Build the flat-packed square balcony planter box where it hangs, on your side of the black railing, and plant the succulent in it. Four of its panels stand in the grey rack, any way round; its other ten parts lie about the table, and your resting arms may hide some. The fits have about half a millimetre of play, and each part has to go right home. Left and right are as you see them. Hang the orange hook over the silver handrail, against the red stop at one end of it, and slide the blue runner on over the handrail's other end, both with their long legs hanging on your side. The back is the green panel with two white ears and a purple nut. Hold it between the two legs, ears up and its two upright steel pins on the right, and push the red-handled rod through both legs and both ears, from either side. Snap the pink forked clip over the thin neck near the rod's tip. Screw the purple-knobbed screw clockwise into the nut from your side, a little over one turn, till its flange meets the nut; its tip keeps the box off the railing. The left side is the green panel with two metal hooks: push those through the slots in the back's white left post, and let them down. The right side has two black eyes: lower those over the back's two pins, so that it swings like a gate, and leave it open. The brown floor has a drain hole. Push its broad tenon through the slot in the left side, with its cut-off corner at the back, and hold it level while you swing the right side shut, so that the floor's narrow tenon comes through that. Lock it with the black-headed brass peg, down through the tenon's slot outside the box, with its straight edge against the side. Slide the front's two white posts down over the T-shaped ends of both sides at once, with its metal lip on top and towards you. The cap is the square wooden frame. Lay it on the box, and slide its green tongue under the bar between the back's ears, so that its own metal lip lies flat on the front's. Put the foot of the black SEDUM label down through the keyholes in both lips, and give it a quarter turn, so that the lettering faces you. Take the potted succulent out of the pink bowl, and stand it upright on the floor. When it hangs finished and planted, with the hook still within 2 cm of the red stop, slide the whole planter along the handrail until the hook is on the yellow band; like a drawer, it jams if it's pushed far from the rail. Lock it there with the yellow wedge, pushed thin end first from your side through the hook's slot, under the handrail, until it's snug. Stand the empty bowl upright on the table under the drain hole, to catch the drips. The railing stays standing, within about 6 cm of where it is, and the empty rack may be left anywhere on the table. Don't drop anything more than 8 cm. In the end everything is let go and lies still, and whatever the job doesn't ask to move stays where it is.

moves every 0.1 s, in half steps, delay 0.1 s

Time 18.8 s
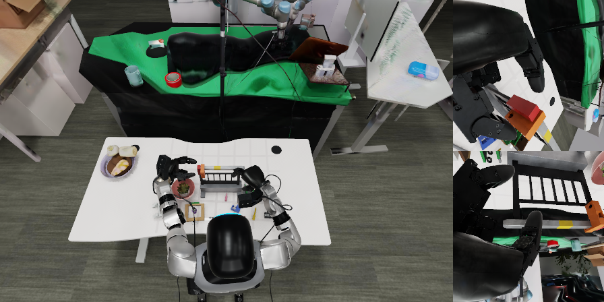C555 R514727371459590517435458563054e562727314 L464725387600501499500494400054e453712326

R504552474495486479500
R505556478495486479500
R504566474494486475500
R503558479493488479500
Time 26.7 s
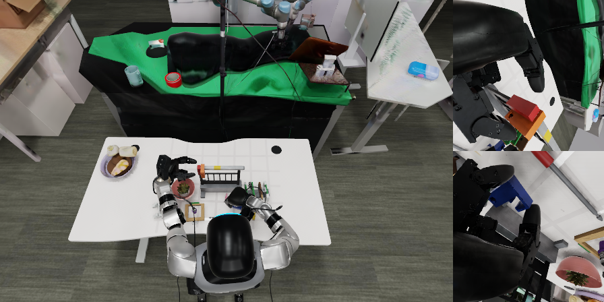C555 R510763358504600501407503537046e560728314 L464725387600501499499494400055e453714325

R496480493492500520490 L514450470519498504478
R493474489492498527490 L515428460526498506485
R494482491494498518490 L510446473520498506495
R492478492495498522490 L516452470520500506500
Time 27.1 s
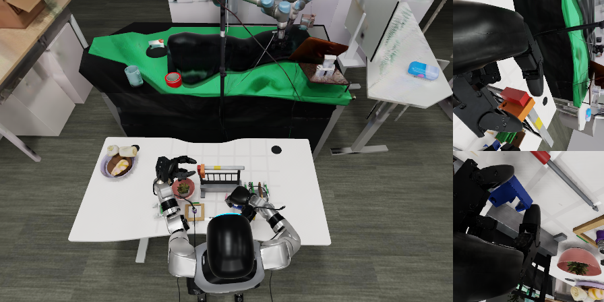C555 R511760358494600497407495537046e561727314 L465717383600502501501505400038e456719322

R492472492492498527490 L520454461522500507500
R492472492492498527490 L521454458522500507500
R491468490491498531490 L524454451529498510500
R493466487489500533490 L527458447533498511500
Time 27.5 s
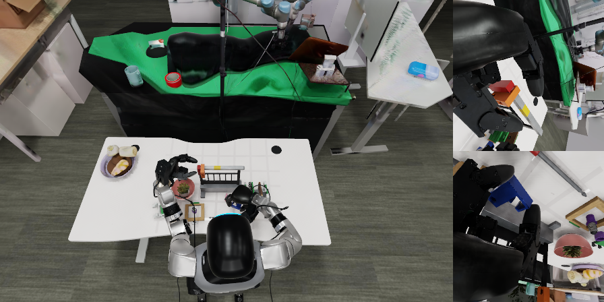C555 R509755357480598493408484537046e562727313 L468707377600505502501520402037e458723319

R496474491492500527490 L520472461524500507500
R494472491492500528490 L521480458525500509500
R493466489489498533490 L526488451528500508500
R493460487486498538490 L531496437538500512500
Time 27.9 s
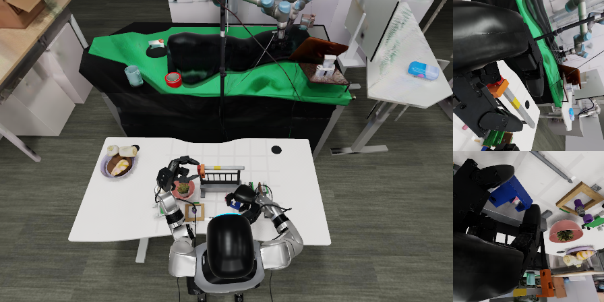C555 R509750355464592488412470538046e563727312 L472702370599510504501536407037e461727315

R491458488487498540490 L533502437542498513500
R494472493490500527490e501502496 L523504458527500508500e515524460
R494472491490500529490 L523514460528500508500
R496482493494500520490e499504496 L516516474518502506500e506516464
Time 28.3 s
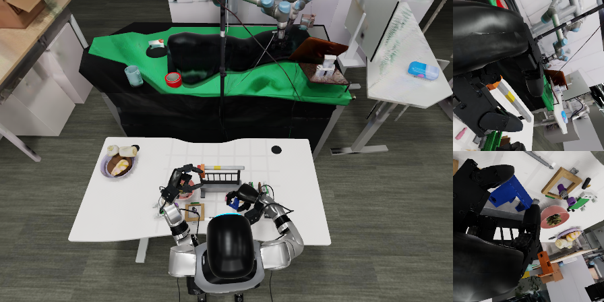C555 R508744354447583482419457540046e563727311 L476701361599514508499555416037e465732307

R499490496497500513490e499502496 L512512483511500502500e498512472
Re498502500 L507502494e484504485
R495484495494500518490 L515520474513502503500
R495484495493500516490e497504497 L515522476511502504500e504512462
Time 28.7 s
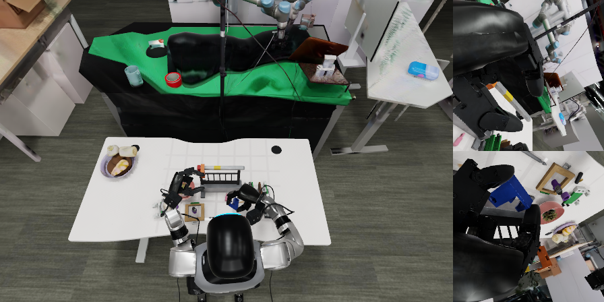C555 R508742353441578480422452540046e563727311 L477703358598516510498561421037e464734303

R497490497494500512490e498502499 L510514483509502502500e496508472
R497486495493500516490 L515524476515500503500
R496488493493500514490e497502497 L513528476511500502500e503510460
R499492494496500511490e499502496 L509520486e495506470
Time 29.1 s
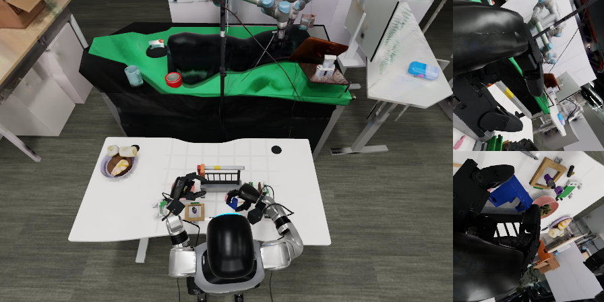C555 R508739353435572478427447542046e563728310 L479706355598518511496568427037e464736297

R496486493493498516490 L513528476513500503500
R496482493494498518490 L515536474513500501500
R497488495495500513490e497504497 L510526481508500500500e505504468
R496484493492500520490 L513534478513500503500
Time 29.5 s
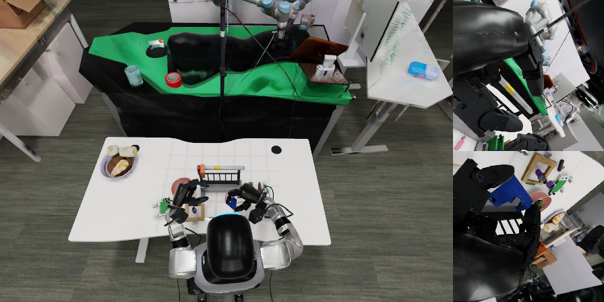C555 R507737352429566476431442543046e563728310 L481710351597519513494573432037e465737291

R497486495493500516490e495506495 L510534481508500500500e501502467
R496476491491498525490 L514550470515500503500
R496484493494498518490 L511534477511500502500
R493476489492498527490 L509524484
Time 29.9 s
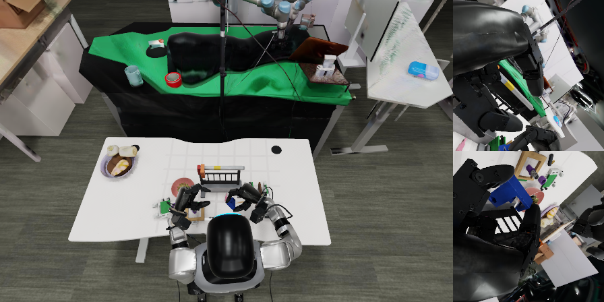C555 R507734351422557474438436545046e562729309 L483715348597521514492579439037e465737287

R493470487489498531490 L505512495
R492462485486498538490 L501510498
R492458485485498540490 L501510498
R490458484487498542490 L501510498
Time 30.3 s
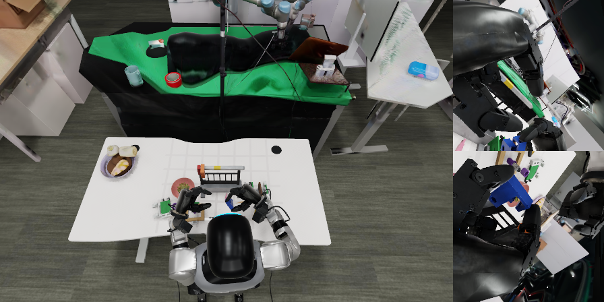C555 R506728350412537470453428550046e560731308 L483716347597521515492580441037e466737286

R488458482487496542490 L500508498
R488458482487496540490 L500504498
R490458482487496540490
R490458482485496540490
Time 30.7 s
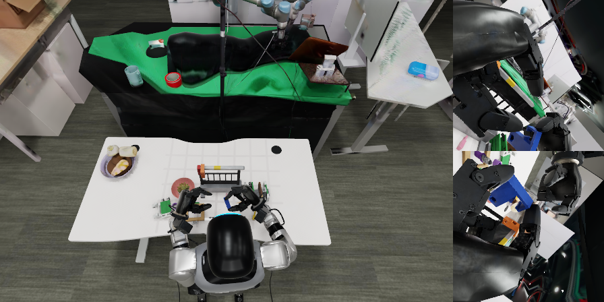C555 R505720348406512468471422556046e557733305 L483717347597520515493579440037e466737285

R488460482485496540490
R488464482486496538490
R488470484489498531490
R491476486491498525490
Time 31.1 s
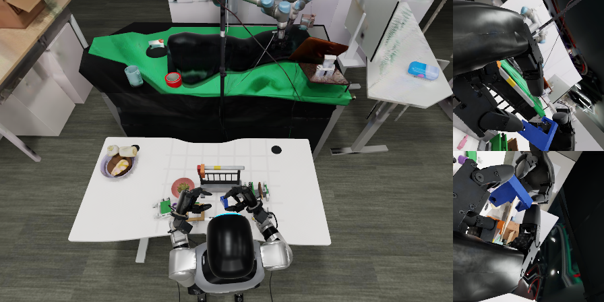C555 R504715346406490467487422561046e554735303 L483717347597520515493579440037e466737285

R491486488493496516490
R491490490495496513490
R491490490495496513490
R491488488493496516490
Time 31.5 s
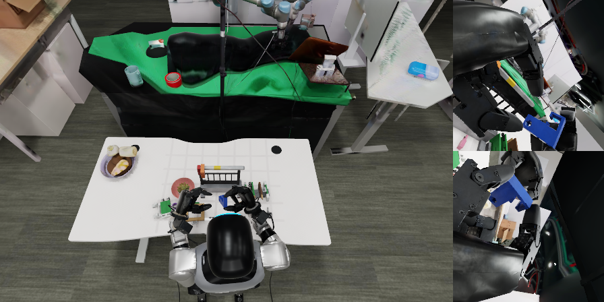C555 R504712346407480468495423564046e552736302 L483717346597520515493579440037e466737285

R491486486493496516490
R489486486495496515490
R489492488496496511490
R491498490497496505490
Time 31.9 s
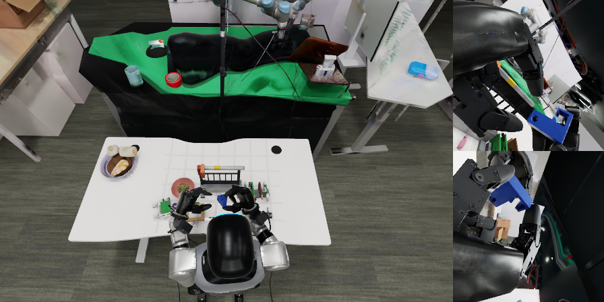C555 R504709345410470469502425566046e550737301 L483717346597520515493579440037e466737285

R492502492
R491502490
R492504492
R492504492
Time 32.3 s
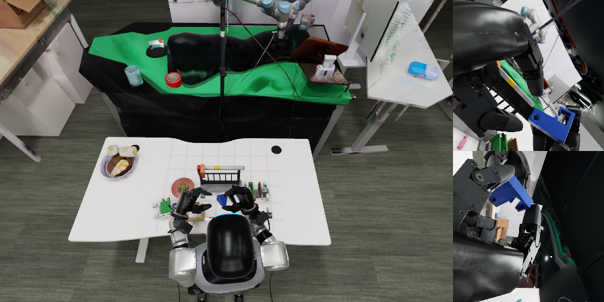C555 R504709345410469469503425566046e549737301 L483717346597520515493579440037e466737285

R494502493
R495502495
R497500497
hold
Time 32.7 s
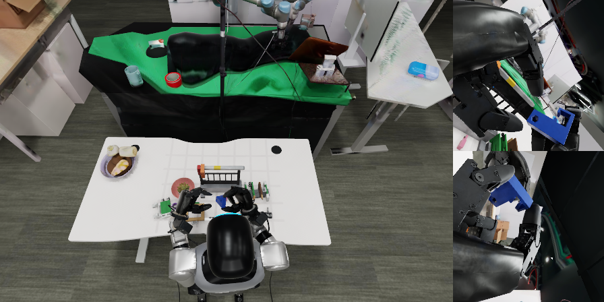C555 R503709344411468468502426567046e549737301 L483717346597520515493579440037e466737285

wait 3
Re500500500 Le491500498
L513504503
Re500500500 L513504503e493500497
L522506505
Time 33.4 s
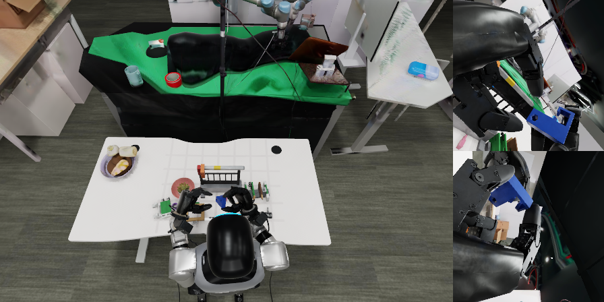C555 R503709344411468468502426567046e549737301 L485717347597519515494580440037e465737284

Re500500500 L515506503e493500497
L519508504
Re500500500 L515506503e493500497
L517506504499500502500
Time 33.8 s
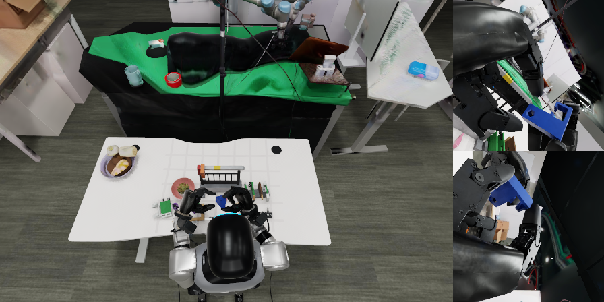C555 R503709344411468468502426567046e549737301 L488717347597520515493580440037e465737284

L515506503
L515506503
Re500500500 L509506502e498500500
L511506504
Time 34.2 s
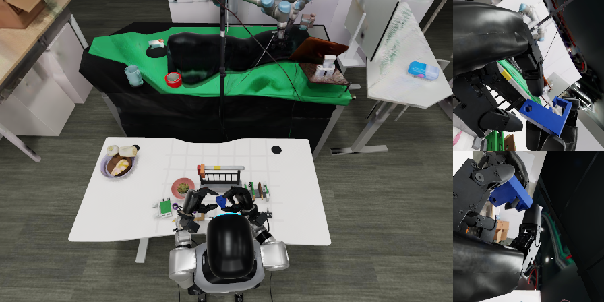C555 R503709344411468468502426567046e549737301 L490718347597521514492579440037e465737284

L513506503
L515508505
Re500500500 L509506504e496500501
L511506504
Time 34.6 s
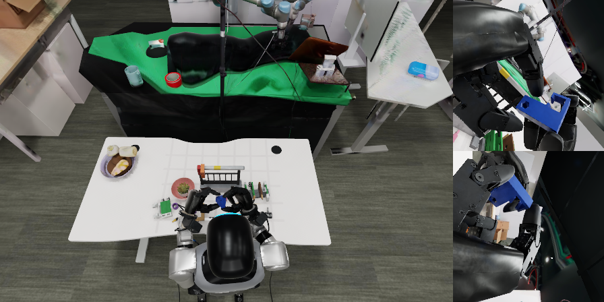C555 R503709344411468468502426567046e549737301 L492718348597521514492580440037e466737284

L513506503
L509506502
L505504503
hold
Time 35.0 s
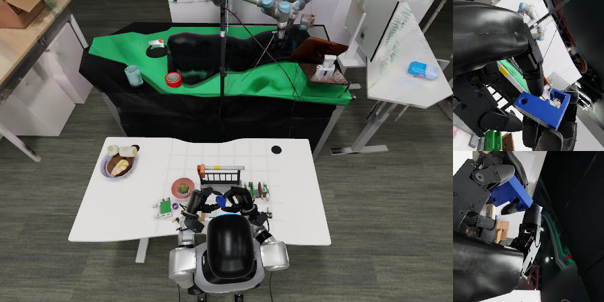C555 R503709344411468468502426567046e549737301 L493719348597521514491579440037e466737284

hold
hold
L500502502500500502465
L500502500500500502465
L500502500500500502477
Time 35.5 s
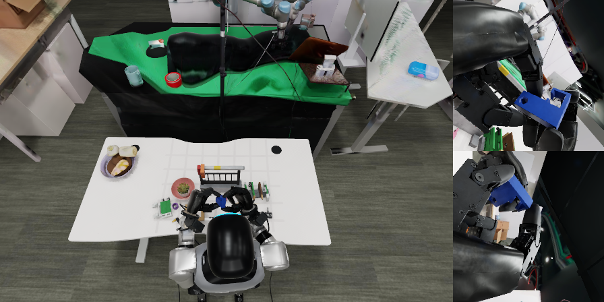C555 R503709344411468467502425567046e549737301 L494719348597522514491579440021e466737284

L500500500500500502483
L500500500500500502483
L500500500500500500483
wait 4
R500500500500500500516
R500500500500500500516
R500500500500500500514
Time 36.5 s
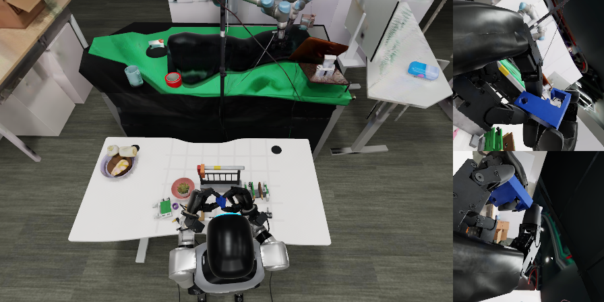C555 R503709344411468467502426567047e549737301 L494719348597522514491579440021e466737284

R500500500500500500508
R500500500500500500506
R500500500500500500506
R500500500500500500505
